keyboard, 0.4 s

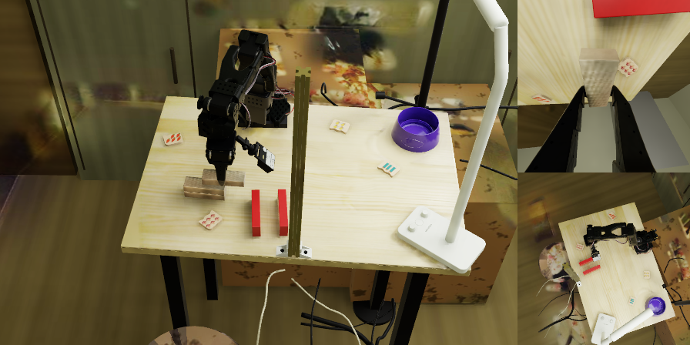R -69 922 840, -1 100 1, -10 0 -99, 24. Camera 991, 0 74 67, 100 1 0

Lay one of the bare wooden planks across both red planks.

> d67 f6 s8 i1 q7 x5
